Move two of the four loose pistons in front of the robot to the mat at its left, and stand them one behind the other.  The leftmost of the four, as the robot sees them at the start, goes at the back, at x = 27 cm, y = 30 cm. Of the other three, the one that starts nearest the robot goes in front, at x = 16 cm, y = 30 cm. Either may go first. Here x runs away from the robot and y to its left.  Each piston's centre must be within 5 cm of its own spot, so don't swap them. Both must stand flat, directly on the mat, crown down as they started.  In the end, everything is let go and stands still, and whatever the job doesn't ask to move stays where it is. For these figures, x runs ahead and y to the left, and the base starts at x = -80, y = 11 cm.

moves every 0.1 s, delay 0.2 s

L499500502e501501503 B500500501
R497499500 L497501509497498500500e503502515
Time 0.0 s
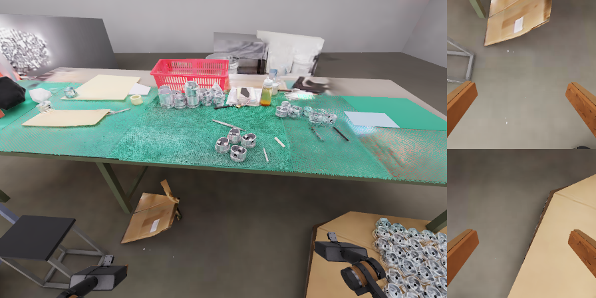C540 R606708340502581559600501496072e609646220 L393716322498581558600501501072e390646204 E500540

R497499500 L496500519494496501500e505504530
L496495531493495501500e507504544
L497489538492495500500e509502555
L499481544490495499500e511498564
L503472547489495499500e512492573
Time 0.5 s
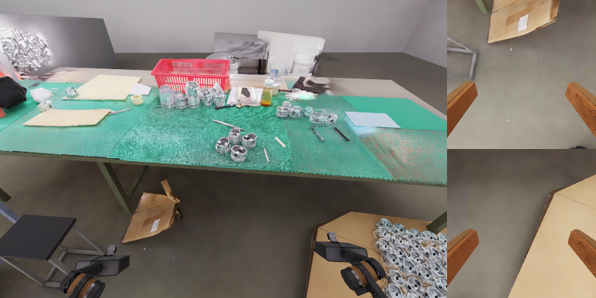C540 R606708340502581559600501496072e609646220 L392715329495585552600503504072e391647214 E500540

L508461548489496498500e513484577
L512452546488497497500e514476578
L515442542487498497500e515468578
L518434537488499497500e514461574
L520428530488501497500e513456567
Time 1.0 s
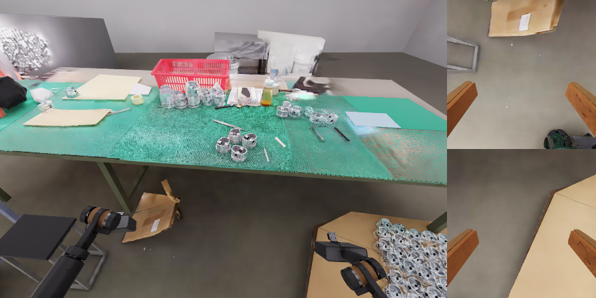C540 R606708340502581559600501496072e609646220 L395697353494595529599503511072e398639254 E500540

L520426522488502497500e513452560
L519428516490503497500e512452550
L517433509491503498500e510456540
L513443504492503499500e509461531
L510457502495502499500e507470522
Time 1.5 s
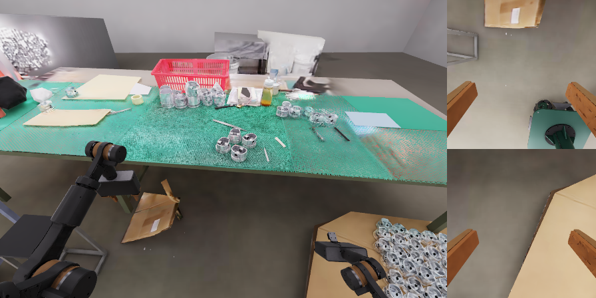C540 R606708340502581559600501496072e609646220 L404665364498600510600501508072e404619284 E500540

L506474500497501499500e504483512
L503490499e501493505
L501499499
hold
L500500498
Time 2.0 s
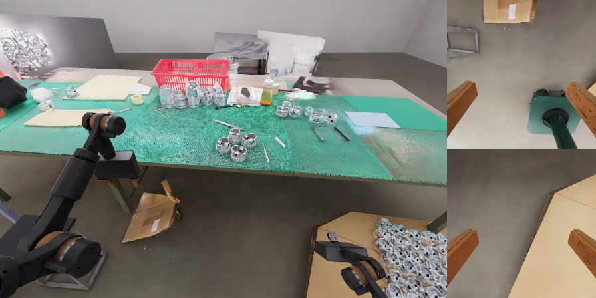C540 R606708340502581559600501496072e609646220 L408645365499600502600501505072e407607294 E500540

L501500498
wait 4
B505501495
B510502489
B514503485
B518504482
B519505480
B519505480
B519505480
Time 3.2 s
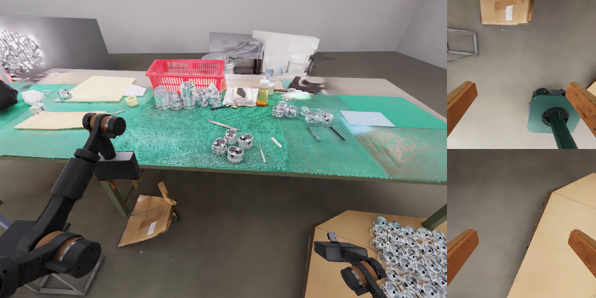C541 R606710343501581559600501496072e610648223 L407648366499600501600501506072e407609295 E500540

B519505480
B519505480
B519505480
B519506480
B519506480
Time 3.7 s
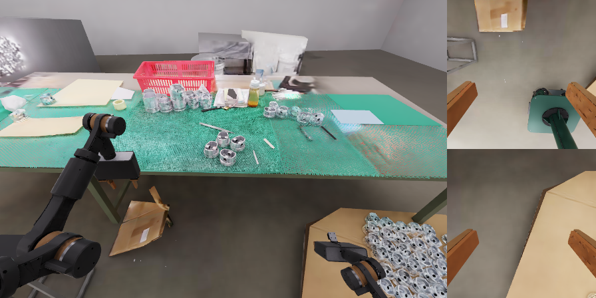C539 R609707344502581559600501496072e612645223 L410644367499600501600501505072e409605296 E500540

B519506480
B519505480
B519505480
B519505480
B519505479
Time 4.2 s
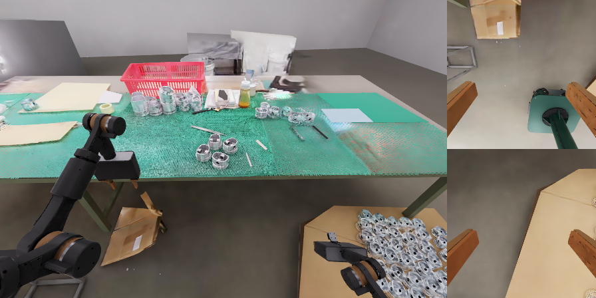C540 R606708342502581559600501496072e610645222 L408645366499600501600501505072e407606295 E500540

B519505479
B519505479
B518505480
B518505480
B518506480
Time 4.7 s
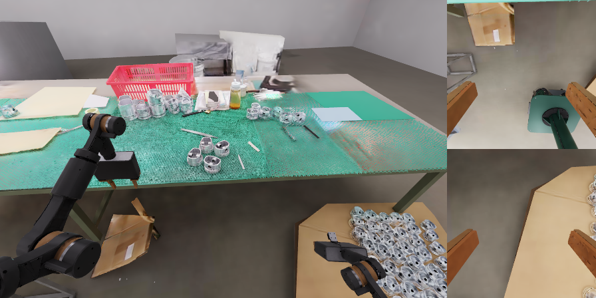C540 R605709340503581559600501494072e606646220 L407646367499600501600501504072e405607296 E500540

B519506480
B519506480
B519505480
B519505480
B519505480
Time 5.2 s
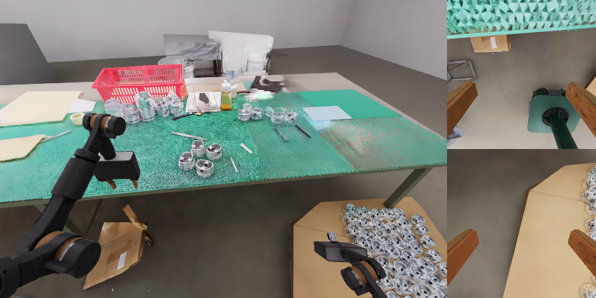C540 R608707342502581559600501495072e611645222 L410644367499600501600501505072e409605296 E500540

B519505480
B519505480
B519505480
B519505480
B519505480
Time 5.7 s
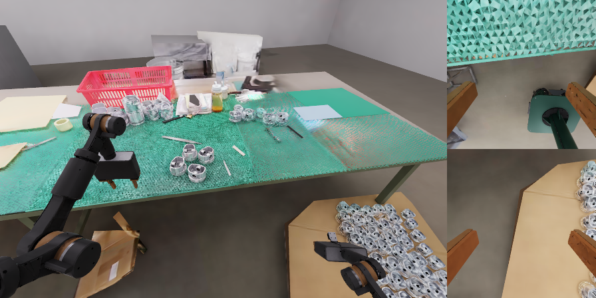C540 R611707343502581559600501495072e614645223 L413644368499600501600501505072e412605297 E500540

B519505480
B519505479
B519505479
B519504480
B519504480
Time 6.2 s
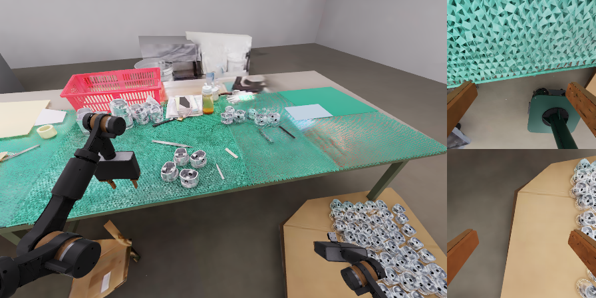C540 R608707342502581559600501496072e612645222 L410645366499600501600501505072e409606295 E500540

B519504480
B519504480
B519504480
B519504480
B519504480
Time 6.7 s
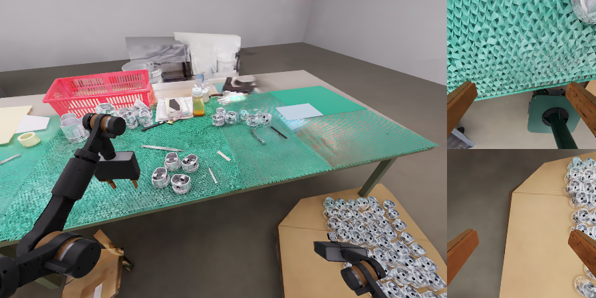C540 R606711343502581559600501496072e609648223 L407648367499600501600501505072e406609296 E500540

B519504480
B519504479
B519503479
B519503479
B519504480
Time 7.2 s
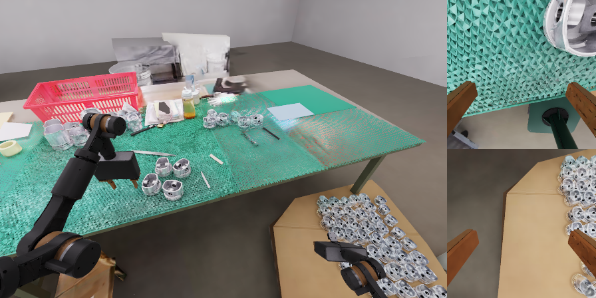C540 R608709341501581559600501496072e612647221 L409646364499600501600501506072e409607293 E500540

B519504480
B519504480
B519504480
B519504480
B515503485
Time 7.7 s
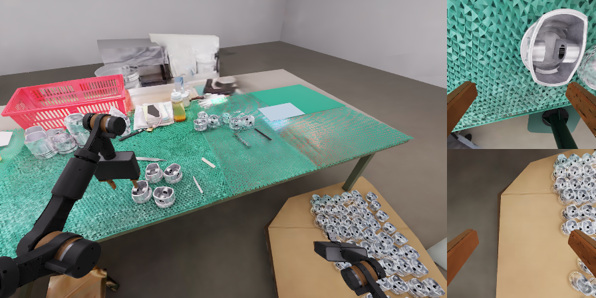C540 R607706339503581559600501494072e609643219 L410643367499600501600501503072e407604295 E500540

B510502491
B505501496
hold
hold
hold
